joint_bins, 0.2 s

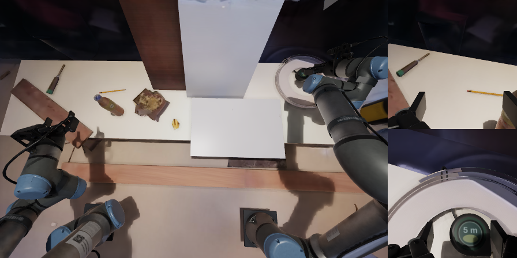R joints -105 -137 -75 -29 110 -31, 814 -666 94, 54 20 -82, 35 -94 0, 68. L joints -59 -80 -152 27 79 4, 477 472 253, 86 29 -43, 32 -95 0, 87. Camera 310 -87 842, 21 3 -98, 3 -100 -2

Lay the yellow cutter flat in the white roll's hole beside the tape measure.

128 128 128 128 128 128 199 130 130 128 126 128 128 254
